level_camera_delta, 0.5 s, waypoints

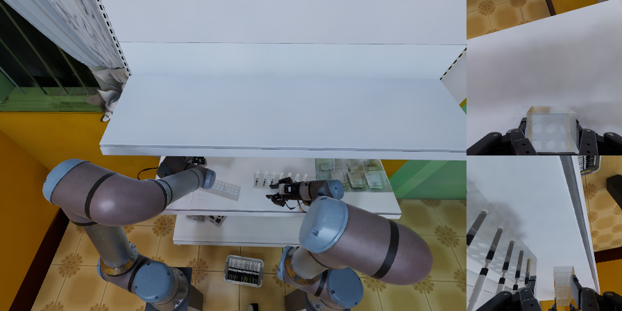R 151 1007 499, -70 65 30, -41 -1 -91, 49. L -252 1062 606, -11 99 2, 32 2 95, 58. Camera 1656, -2 82 57, 100 2 0

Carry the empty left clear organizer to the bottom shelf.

R344511501500497502528 L488498502500508500459
